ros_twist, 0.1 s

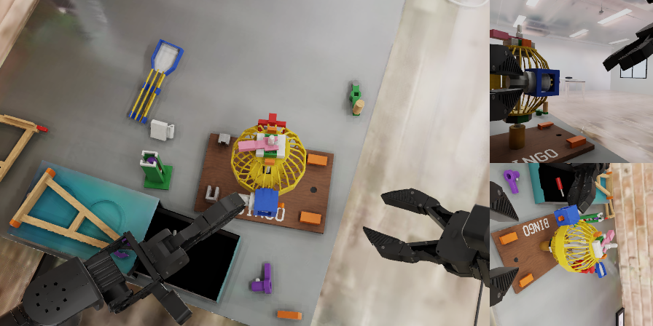R 352 -181 180, 44 69 -57, 84 -54 0, 61. L 387 56 141, 60 -80 -3, -3 2 -100, 18. Camera 154 42 1013, 33 0 -94, -1 -100 0

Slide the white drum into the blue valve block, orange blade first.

right_twist: {linear: {x: 0.000, y: 0.000, z: 0.000}, angular: {x: 0.00, y: 0.00, z: 0.00}}
right_gripper: {position: 0.061}
left_twist: {linear: {x: -0.007, y: -0.014, z: 0.007}, angular: {x: 0.08, y: -0.01, z: 0.26}}
left_gripper: {position: 0.000}
